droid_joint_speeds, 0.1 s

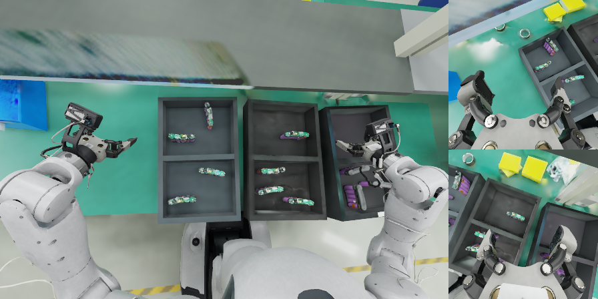R joints -78 -45 107 -123 -35 -4 80, 452 -341 352, 70 22 -68, 33 -94 3, 117. L joints 84 -39 -121 -105 19 -28 -73, 453 447 393, 72 -31 -62, -41 -91 -3, 117. Camera 299 204 994, 15 -13 -98, -2 -99 12

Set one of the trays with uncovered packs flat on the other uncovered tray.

[0.66, 0.66, -0.85, 0.59, 0.16, -0.69, 0.31, 0.22, -0.20, 0.66, 0.63, 0.04, -0.51, -0.22, -0.23, 0.20]
